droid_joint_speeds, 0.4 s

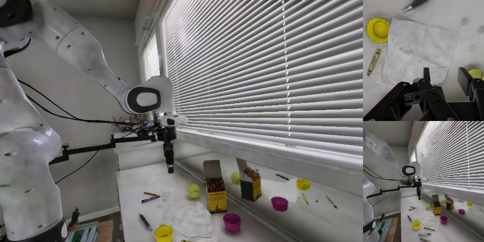R joints 4 -19 16 -153 10 136 23, 383 142 198, 3 4 -100, 16 99 4, 44. Camera 263 -527 416, 26 96 -6, 96 -27 -9

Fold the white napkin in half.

[-0.06, 0.43, 0.12, 0.14, -0.20, 0.24, 0.42, 0.68]
